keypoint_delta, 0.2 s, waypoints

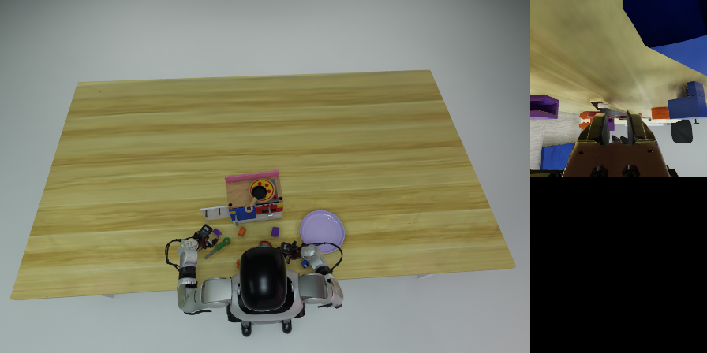R 36 1271 302, -81 56 17, -22 -2 -97, 15. L -240 1236 364, 38 76 53, -81 0 58, 53. Camera 1299, -1 89 46, 100 1 0

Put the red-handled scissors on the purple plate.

R534468491528492553522495588 L500500500504500497496500503
